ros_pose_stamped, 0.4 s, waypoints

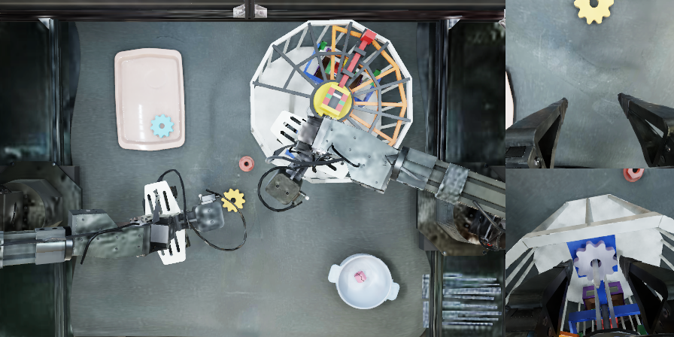R 136 -110 129, -4 1 -100, 58 82 -1, 52. L -5 151 80, 3 -12 -99, -97 -23 0, 60. Camera 113 0 897, -3 -1 -100, 0 -100 1
right_pose: {position: {x: 0.1363, y: -0.1095, z: 0.1291}, orientation: {x: -0.302, y: -0.953, z: 0.001, w: 0.020}}
right_gripper: {position: 0.0517}
left_pose: {position: {x: -0.0046, y: 0.1507, z: 0.0803}, orientation: {x: 0.783, y: -0.619, z: 0.047, w: 0.036}}
left_gripper: {position: 0.0602}

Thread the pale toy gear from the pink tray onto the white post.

right_pose: {position: {x: 0.1362, y: -0.1096, z: 0.1291}, orientation: {x: -0.302, y: -0.953, z: 0.001, w: 0.020}}
right_gripper: {position: 0.0402}
left_pose: {position: {x: 0.0145, y: 0.2052, z: 0.0857}, orientation: {x: 0.784, y: -0.619, z: 0.041, w: 0.029}}
left_gripper: {position: 0.0604}
